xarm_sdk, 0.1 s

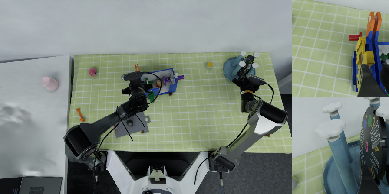R 439 -492 70, 92 -20 -33, -29 -93 -24, 24. L 359 94 179, 69 14 -71, 20 -98 0, 20. Camera -4 -1 999, 33 5 -94, 0 -100 -6
right.set_servo_cartesian([439.4, -491.8, 70.4, -144.4, -66.0, -50.4])
right.set_gripper_position(206)
left.set_servo_cartesian([358.9, 93.9, 179.4, 179.7, -44.7, 12.0])
left.set_gripper_position(171)

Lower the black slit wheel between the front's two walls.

right.set_servo_cartesian([439.4, -491.8, 70.4, -144.2, -66.0, -50.7])
right.set_gripper_position(0)
left.set_servo_cartesian([359.1, 93.9, 179.5, 179.7, -44.7, 12.0])
left.set_gripper_position(169)
